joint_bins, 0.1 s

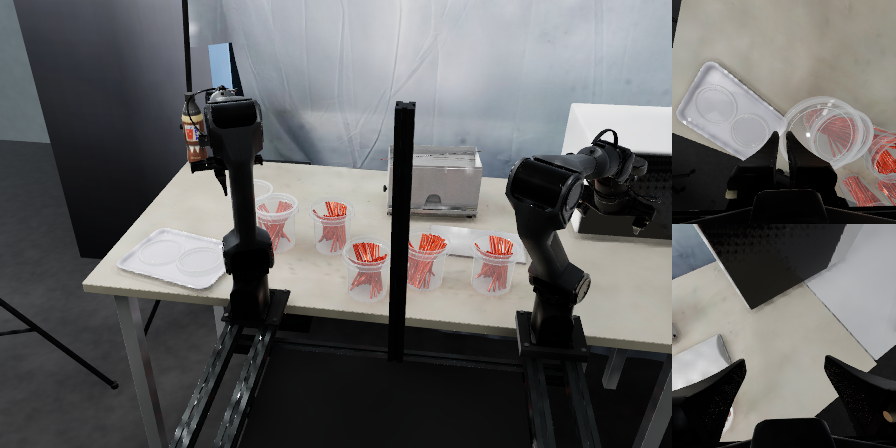R joints -35 55 -34 4 40 -6, 200 -428 193, 50 -30 -81, -52 -85 0, 100. L joints 23 88 -62 2 67 -1, 256 420 162, 8 5 -100, 43 -90 -1, 10. Camera -966 -34 836, 85 14 -52, 16 -99 0

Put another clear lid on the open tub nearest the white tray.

128 128 128 128 128 128 255 118 127 129 127 128 129 0
